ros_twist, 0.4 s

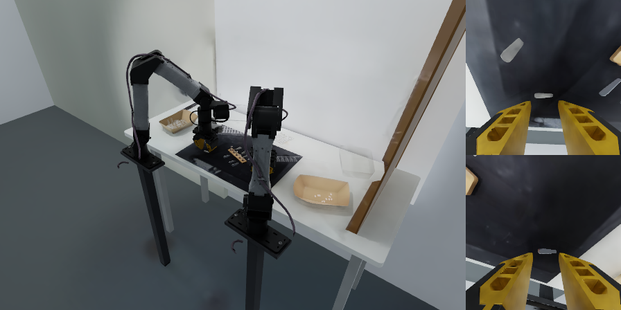R 235 -153 29, -3 0 -100, 55 -84 -1, 36. L 212 133 24, -3 0 -100, 18 -98 -1, 38. Camera -539 -682 777, 61 54 -58, 66 -75 -1

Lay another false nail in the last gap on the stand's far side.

right_twist: {linear: {x: 0.000, y: 0.001, z: -0.007}, angular: {x: 0.00, y: -0.01, z: -0.01}}
right_gripper: {position: 0.037}
left_twist: {linear: {x: 0.000, y: 0.000, z: 0.000}, angular: {x: 0.00, y: 0.00, z: 0.00}}
left_gripper: {position: 0.039}
